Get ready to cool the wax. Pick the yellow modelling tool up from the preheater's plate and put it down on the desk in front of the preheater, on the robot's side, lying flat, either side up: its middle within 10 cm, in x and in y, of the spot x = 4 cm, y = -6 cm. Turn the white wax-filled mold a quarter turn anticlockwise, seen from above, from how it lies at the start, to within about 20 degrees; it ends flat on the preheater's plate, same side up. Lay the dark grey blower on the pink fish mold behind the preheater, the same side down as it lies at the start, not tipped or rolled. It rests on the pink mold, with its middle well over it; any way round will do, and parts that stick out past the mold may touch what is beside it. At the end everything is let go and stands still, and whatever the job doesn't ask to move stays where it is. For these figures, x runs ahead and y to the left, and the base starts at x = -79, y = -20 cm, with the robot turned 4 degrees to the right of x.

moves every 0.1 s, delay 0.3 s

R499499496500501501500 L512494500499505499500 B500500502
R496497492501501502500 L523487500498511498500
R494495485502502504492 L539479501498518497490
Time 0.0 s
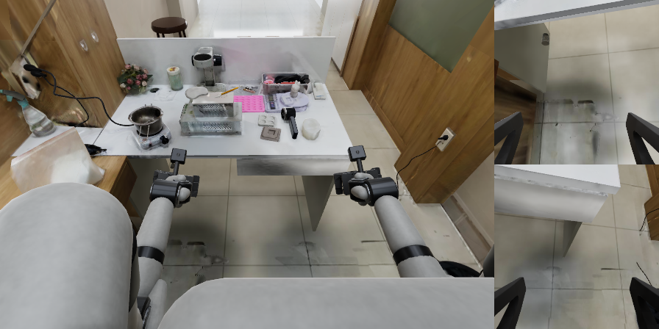C547 R586658384511567573598480504089e577604267 L442659380485568572598520501090e455604265

R495499478501504504493 L544476500497520497490
R496500473501504504489 L547473500496521498488
R494498472501504505493e485513470 L546469503497522498494
R495497470502505505489e481513468 L546468504497522498490
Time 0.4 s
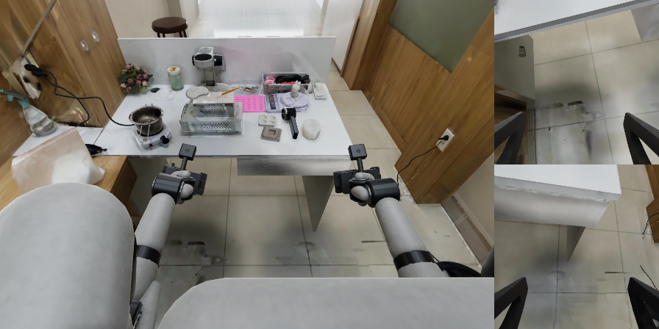C547 R584654381510565575599484501081e576606262 L456653380503571570597516480079e451602265

R492497470502504506494 L544470502496521498493
R488497471502503507490 L546470502496522498490
R491496472503504506493 L545468503496522499494
R494496472503505505490 L544468503496521499490
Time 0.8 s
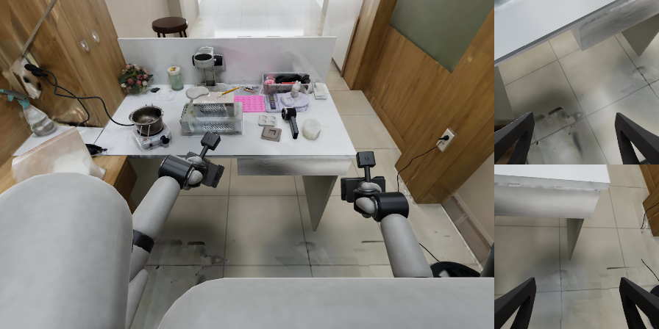C547 R583651370510562578599490496066e572610250 L478641380529575560584509447065e444594271

R493496472503505505494e477505471 L544468503496521499493
R495495477503504504492e477503476 L544470502495521500490
R494496481503503504500 L545469503496520500494
R496497486502502503495 L537472505498516500494
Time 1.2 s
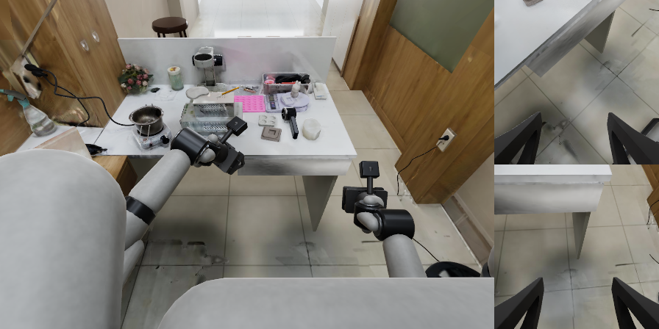C547 R580648360510560580599496490054e567612240 L497630380547577542564503423051e443585282

R498498489 L527478505499512500500
R500499494 L512490503499506501500
R500500497e493501497 L503496502
Re493501498
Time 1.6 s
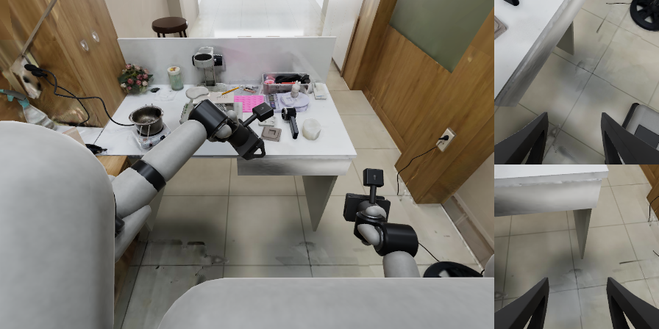C547 R579647355510558581599499489048e563613234 L511621381555578529547499412044e445577290

hold
hold
hold
hold
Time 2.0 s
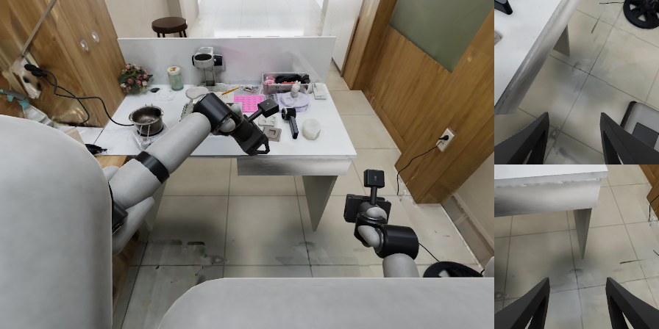C547 R579647355510558581599499489048e562613233 L511621381555579528547499412044e445575292

hold
hold
hold
hold
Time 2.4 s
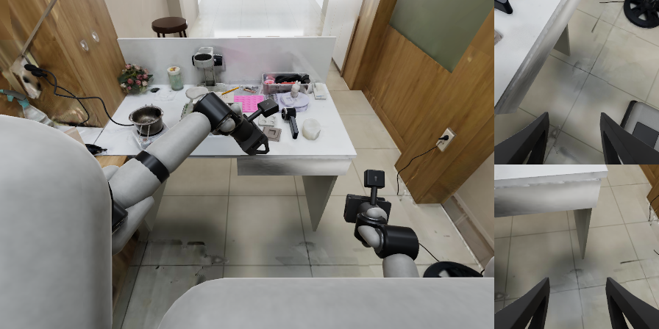C547 R578647354510558581599500488048e561613234 L511621381555579528546499411044e445575292

B505499502
B510498504
B514498505
B518497505
B519497506
B519496506
B519496506
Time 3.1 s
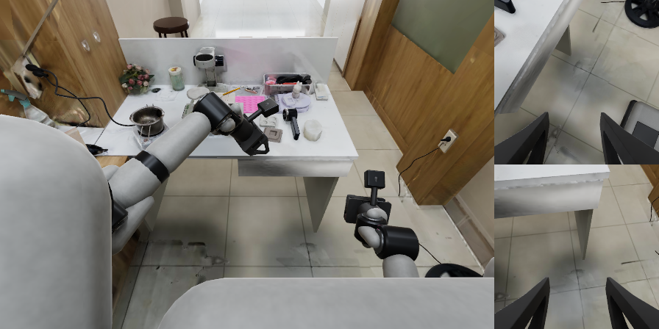C547 R578647356509558581599500489048e561613235 L510621383555579528547499412044e445575293

B519496506
B519496505
B520496505
B520496506
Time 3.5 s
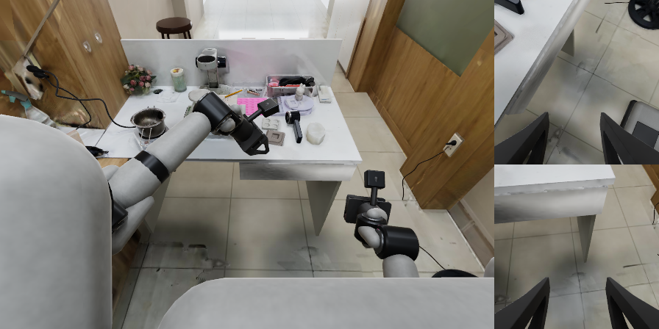C546 R577648353511558581599500487048e558613232 L510621381555579527545499411044e443576293

B520496506
B519496506
B519496506
B519497505
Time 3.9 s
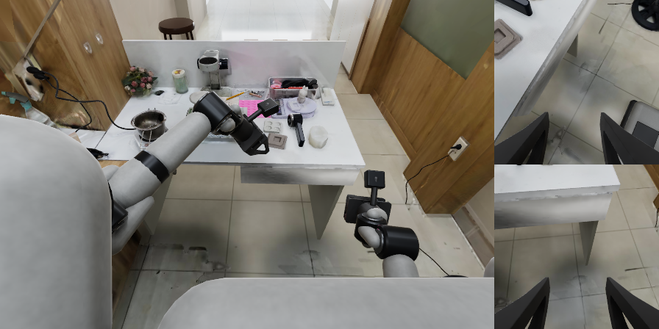C547 R577648355511558581599500487048e558614233 L510622382555579527545499411044e443576294

B519497505
B519497506
B519496506
B519496506
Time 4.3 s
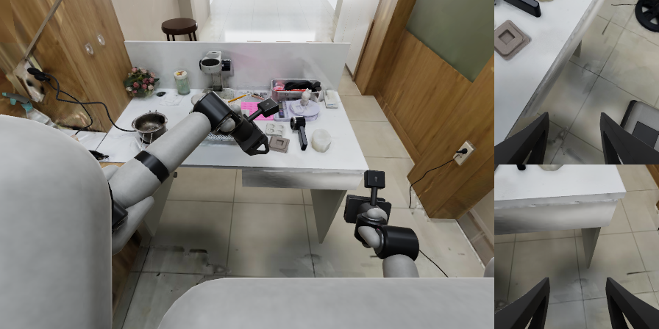C547 R580648355510558581599500487048e562614233 L513621382555579527546499411044e447576293

B519496506
B520496505
B520496505
B520496505
